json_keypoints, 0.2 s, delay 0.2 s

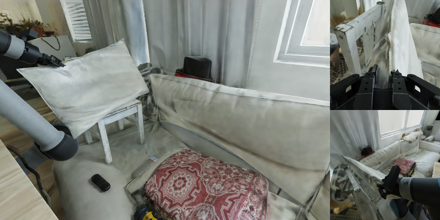R 552 91 464, 81 10 -58, 19 -98 9, 21. Camera 245 -738 592, 69 56 -46, 60 -80 -7
{"arm": {"points": [455.2, 78.8, 534.3, 548.3, 110.7, 462.6, 555.8, 71.1, 466.1]}}

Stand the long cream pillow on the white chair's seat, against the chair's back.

{"arm": {"points": [455.1, 79.0, 533.9, 544.4, 132.0, 460.7, 560.0, 50.0, 468.3]}}
